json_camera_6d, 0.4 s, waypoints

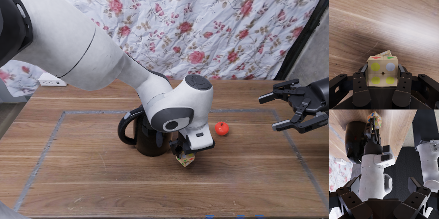R 262 8 485, -88 34 34, 1 72 -69, 85. L 80 160 705, -1 70 72, -96 19 -20, 46. Camera 688, 2 -70 -72
{"right": {"position": [0.262, 0.008, 0.485], "rotation": [0.481, 0.604, 0.636, 0.007, 0.722, -0.691], "gripper": 0.085}, "left": {"position": [0.080, 0.160, 0.705], "rotation": [0.273, 0.690, -0.670, -0.962, 0.189, -0.197], "gripper": 0.046}}

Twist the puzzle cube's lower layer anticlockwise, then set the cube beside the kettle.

{"right": {"position": [0.264, 0.008, 0.485], "rotation": [0.480, 0.604, 0.636, 0.008, 0.722, -0.691], "gripper": 0.085}, "left": {"position": [0.080, 0.170, 0.715], "rotation": [0.274, 0.693, -0.667, -0.962, 0.189, -0.199], "gripper": 0.006}}
